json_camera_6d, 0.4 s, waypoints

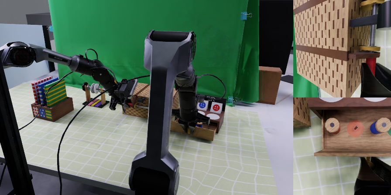R 158 120 865, 15 76 63, 88 18 -44, 13. L -81 27 1002, 44 58 69, -32 82 -48, 13. Camera 490, 0 -92 -39
{"right": {"position": [0.158, 0.120, 0.865], "rotation": [0.447, -0.620, 0.645, 0.882, 0.183, -0.435], "gripper": 0.013}, "left": {"position": [-0.081, 0.027, 1.002], "rotation": [0.837, 0.013, -0.547, -0.324, 0.818, -0.476], "gripper": 0.013}}

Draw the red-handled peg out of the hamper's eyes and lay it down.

{"right": {"position": [0.158, 0.120, 0.865], "rotation": [0.447, -0.619, 0.646, 0.882, 0.187, -0.432], "gripper": 0.028}, "left": {"position": [-0.081, 0.027, 1.002], "rotation": [0.834, 0.008, -0.552, -0.321, 0.820, -0.474], "gripper": 0.000}}
